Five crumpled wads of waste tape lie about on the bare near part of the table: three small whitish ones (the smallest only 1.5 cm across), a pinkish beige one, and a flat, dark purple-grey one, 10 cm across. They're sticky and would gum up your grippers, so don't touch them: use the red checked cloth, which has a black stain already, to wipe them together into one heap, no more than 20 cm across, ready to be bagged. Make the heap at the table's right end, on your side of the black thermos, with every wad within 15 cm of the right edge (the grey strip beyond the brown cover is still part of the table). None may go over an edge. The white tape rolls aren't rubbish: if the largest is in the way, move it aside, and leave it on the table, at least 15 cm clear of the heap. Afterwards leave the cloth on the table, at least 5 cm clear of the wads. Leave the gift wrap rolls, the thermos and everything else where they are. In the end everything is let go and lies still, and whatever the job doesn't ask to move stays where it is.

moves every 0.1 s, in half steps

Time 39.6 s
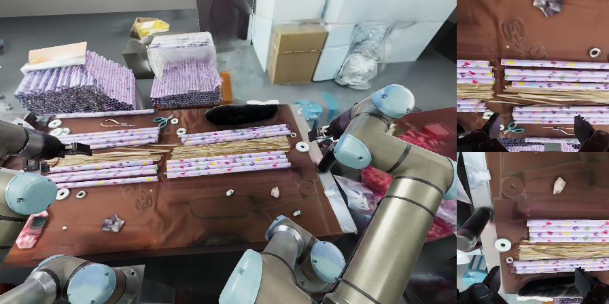C552 R586639371494589545401498490088 L365636354496588547401501490087

L488508498
L478518496
L455536489500494498500
L444546485501490496500
L418564480500474492500
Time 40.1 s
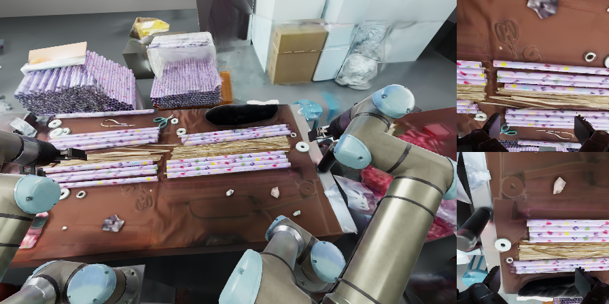C552 R586639371494589545401498490088 L357643352495588548401503485087

L405572477498464489500
L389586472497442483500
L385590472498432479500
L389590472501420476500
L393586473499418475500
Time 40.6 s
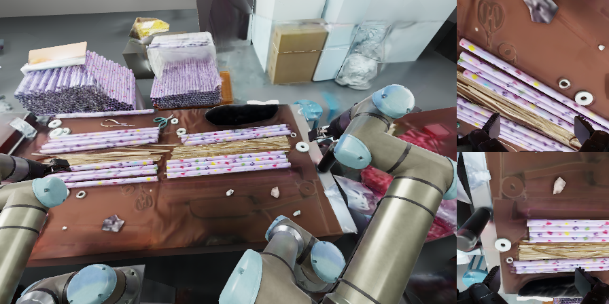C552 R586639371494589545401498490088 L332662346486590542422516440087

L399580474499414473500
L399578474499414473500
L403576475499414473500
L405576473499416475500
L403576475499414475500
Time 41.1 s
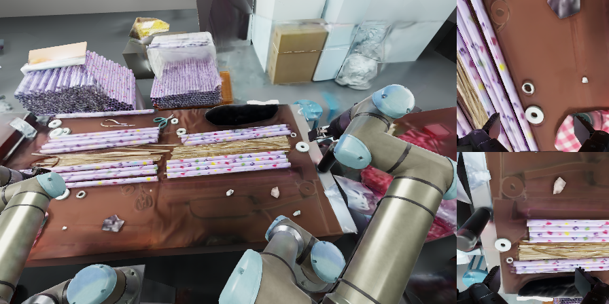C552 R586639371494589545401498490088 L310680340481594529482526405087

L401576475499414475500
L393580473499416473500
L389586472499418473500
L385588472500426478500
L385590474500434480500
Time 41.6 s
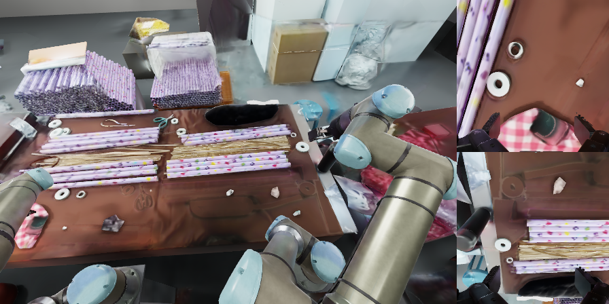C552 R586639371494589545401498490088 L287697334485597517543522413087

L383590471499452485500
L383590473500466490500
L389586472499484496500
L393584475500492498500
L408572478
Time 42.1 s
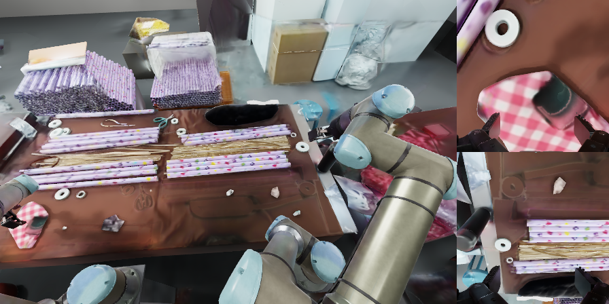C552 R586639371494589545401498490088 L259719327488598513565518426087

L422560481
L447540488
L461530490
L480514496
L490506498
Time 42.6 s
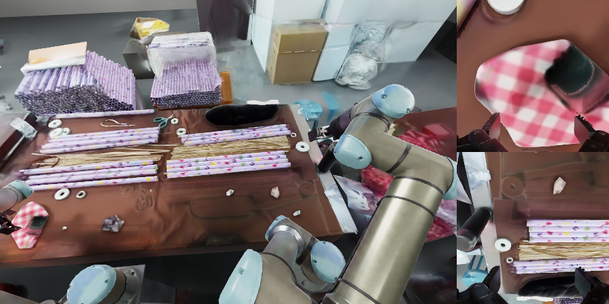C552 R586639371494589545401498490088 L249727325488598513565518427087

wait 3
L500502502
L500504502
L502504500
L504504501500502500500
L504506501
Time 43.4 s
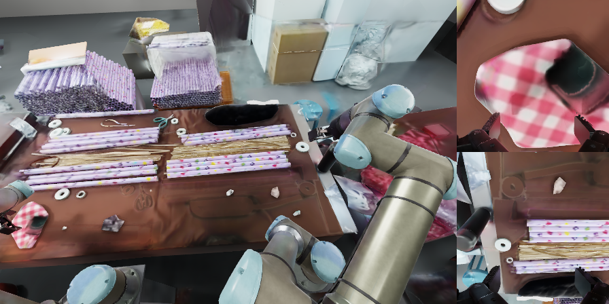C552 R586639371494589545401498490088 L249728325488598514565518426087

L504506503
L504506501
L506506501
L506506501
L506506503
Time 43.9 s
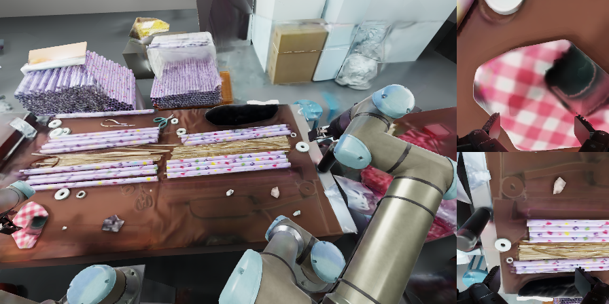C552 R586639371494589545401498490088 L250729325488598514565518426087

L506506503500502500500
L506508501
L506508501
L504506501
L504504503
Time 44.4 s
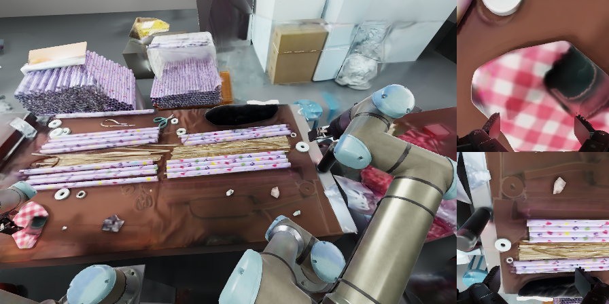C552 R586639371494589545401498490088 L250730326488598514564519425087

L504506501
L506506503
L506508501500502500500
L506506501
L506508501
L504506501
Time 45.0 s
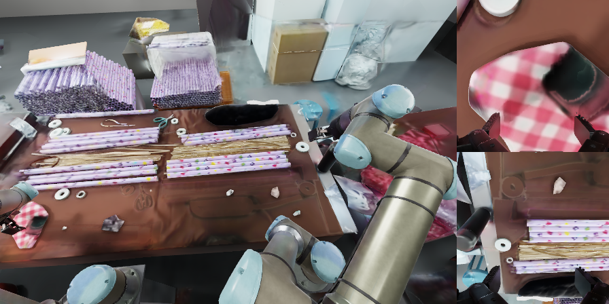C552 R586639371494589545401498490088 L251731326488598514563519425087

L504506503
L504504501
L506506501
L506506501498502498500
L506506503
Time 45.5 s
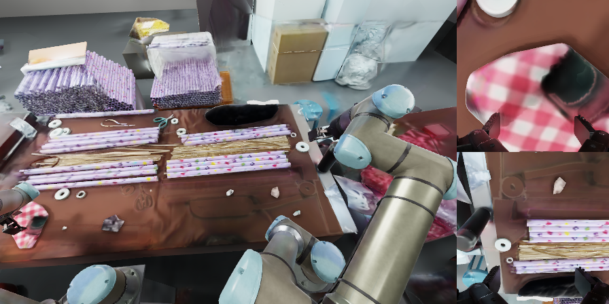C552 R586639371494589545401498490088 L251732326488598514563519425087

L506506503
L504504503
L504506501
L502506500
L502506500
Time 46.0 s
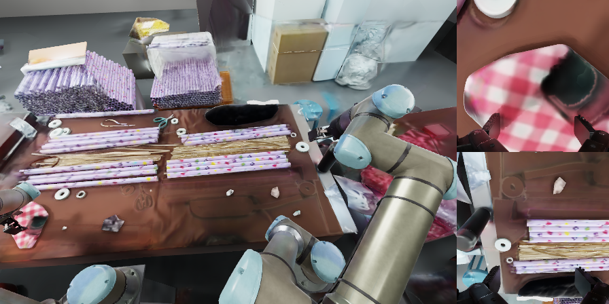C552 R586639371494589545401498490088 L252733327489598514563518424087

L502506500
L502506500
L502506500
L502506498
L502508498
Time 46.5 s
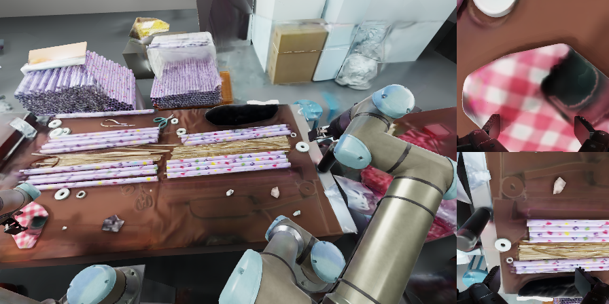C552 R586639371494589545401498490088 L251734327489598514563518424087

L504506499
L504508501
L500500500
L500500500
hold
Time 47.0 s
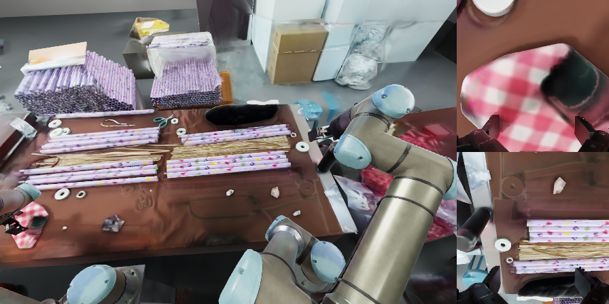C552 R586639371494589545401498490088 L251734327489598514563518424087

hold
hold
hold
hold
hold
hold
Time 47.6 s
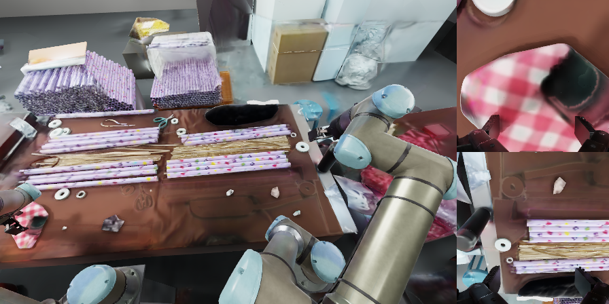C552 R586639371494589545401498490088 L252734327489598514563518424087

hold
hold
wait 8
L513502494500496500500
L526502491502490502500
L554506484502482502500
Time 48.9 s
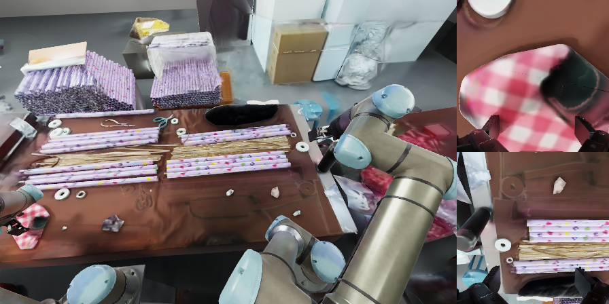C552 R586639371494589545401498490088 L255734325488598514566519427087

L573508482500476500500
L589508483500476500500
L592506485500476500500
L597504492500480500500
L600502499498484500500
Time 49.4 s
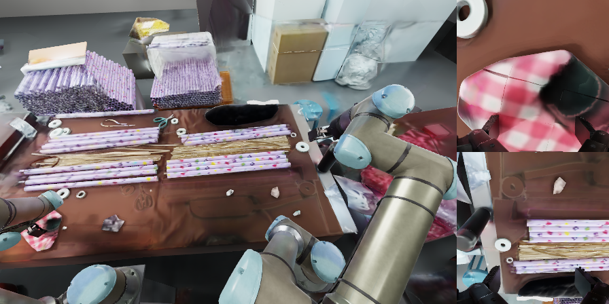C552 R586639371494589545401498490088 L275736322485598511578519440088

L596500508500488500500
L591500516500490500500
L568500517500494500500
L550500516
L523500508
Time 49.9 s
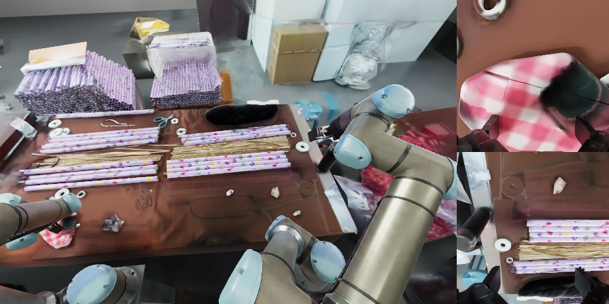C552 R586639371494589545401498490088 L291735325485598510581519444088

L509500504
hold
hold
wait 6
L513502505500496500500
L525502507500494500500
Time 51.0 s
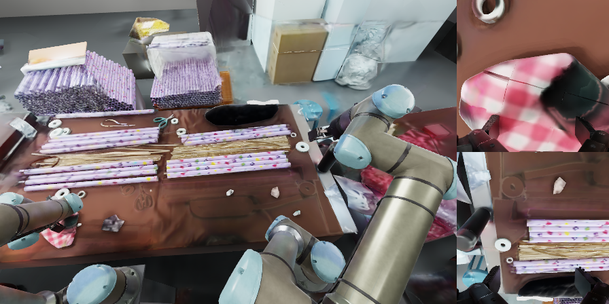C552 R586639371494589545401498490088 L293736326484598510581519445088

L553502512500488500500
L570502516500486498500
L588502521500486498500
L592504522500488500500
L595502523500492500500
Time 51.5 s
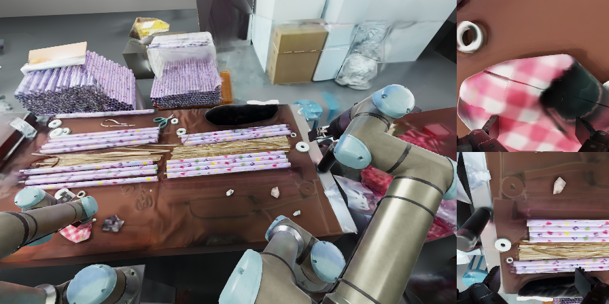C552 R586639371494589545401498490088 L310736330483598509587519454088

L597502525
L597502527
L596502529498504500500
L594502528498508500500
L594502528498512500500
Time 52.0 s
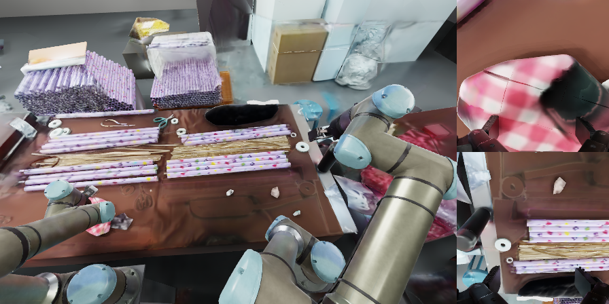C552 R586639371494589545401498490088 L330736337483598509586519453088

L594502530500512500500
L594502530500512498500
L594502528500512498500
L595502527498512500500
L595502523498510500500
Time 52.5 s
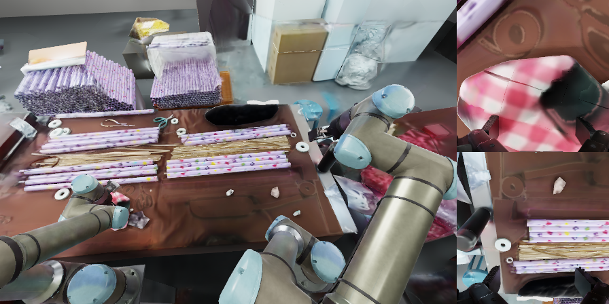C552 R586639371494589545401498490088 L351736344485598511581519445088

L594502520498510500500
L596502519500508498500
L597502515500506500500
L597502513
L598502511498502500500
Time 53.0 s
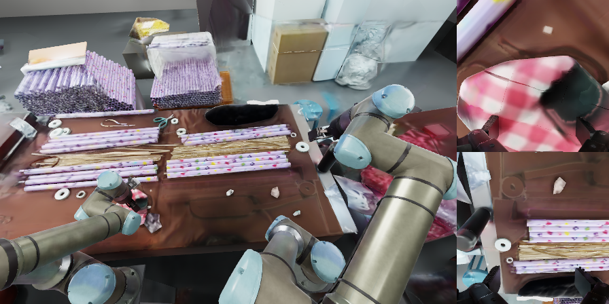C552 R586639371494589545401498490088 L373736349485598512578519441088

L600502511
L598502511498504500500
L598502509
L598502509
L593502506
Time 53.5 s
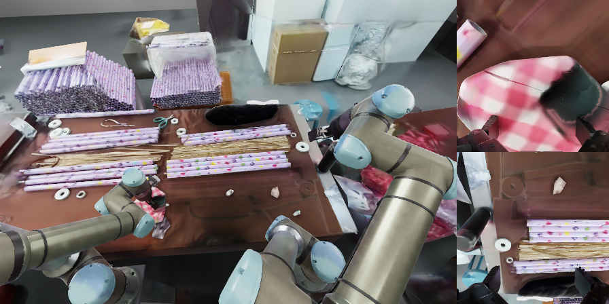C552 R586639371494589545401498490088 L398736353485598512577519439088

L587502505
L565502502
L549502501
L523502498
L511502498
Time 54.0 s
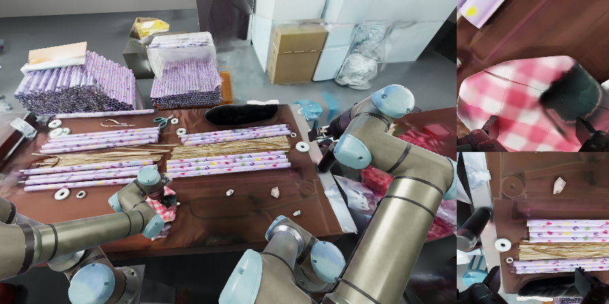C552 R586639371494589545401498490088 L409736354485598512577519439088

L503502496
L503502496
L503502496
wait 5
R488506500 L500490498
R476514497 L498476498
R452528495500496498500 L494448497
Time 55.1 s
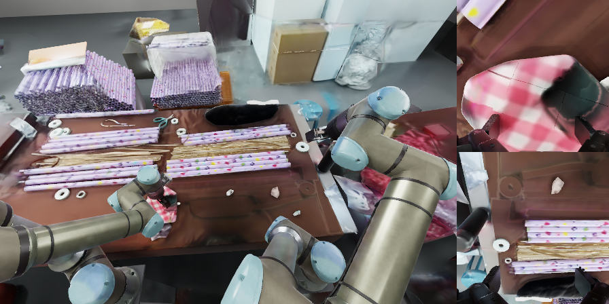C552 R583640371494589545401498490088 L409733353485598511577519439087

R436538492500494498500 L490428498
R408552490501484496500 L478400500499500496500
R392560489499478494500 L467386500495500493500
R376568486500464490500 L453374499496500491500
R372572485500456488500 L448372496495500493500
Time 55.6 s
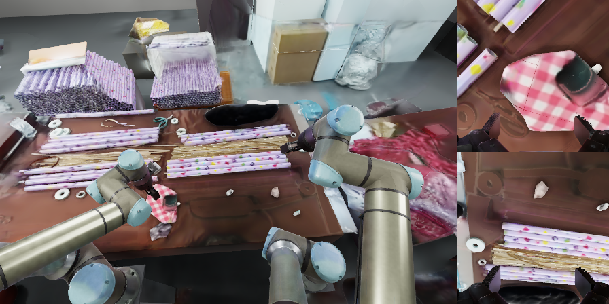C552 R560653369490589544404503472088 L402709353488599509578515439087

R370574485501446484500 L440372496495500493500
R370574487501440482500 L438372496495500493500
R368572487502432480500 L438372496495500493500
R368574487502428480500 L440372496495500493500
R369572485500424478500 L440370496495500493500
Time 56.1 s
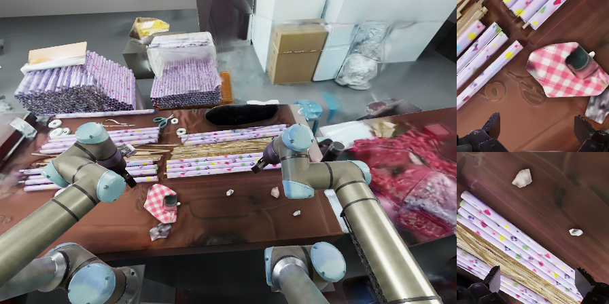C552 R530670366482591538432516429088 L388680352493600504578508438087

R369572485500422478500 L440372496495500493500
R369572485501420476500 L438372496495500493500
R368570487503418476500 L438374496495500493500
R369570485503420476500 L438380496495500493500
R369570485502420478500 L440384496497500493500
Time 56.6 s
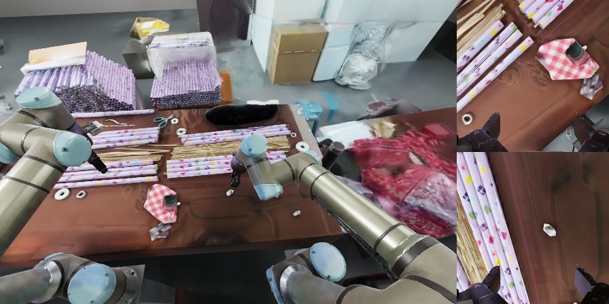C552 R500686362479594526492525403088 L374651351499600501578502438087

R369570485502424478500 L447402498
R370572487502426478500 L456416498
R368570487502432480500 L468444498
R368570487501436482500 L476458497
R366568486501444484500 L488480498
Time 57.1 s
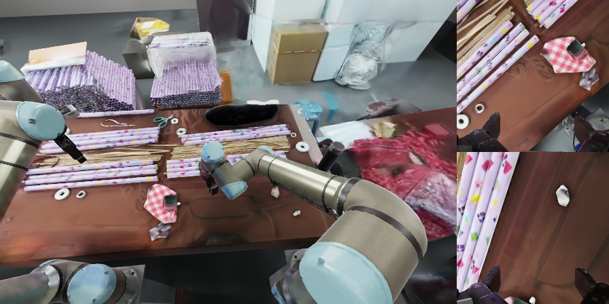C552 R472701359482597517544523413088 L366636351500600500578500438087

R366568486501450484500 L496490499
R366564486500460488500
R365562484500468490500
R365558484501482496500
R360556485500490498500
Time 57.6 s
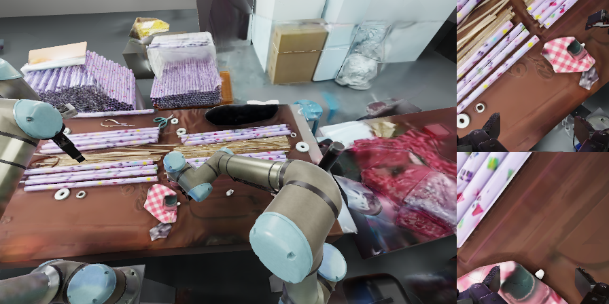C552 R438716355487598513570518431088 L365635351500600500578500438087

R366550486
R370546487
R390538487
R406532490
R436522494
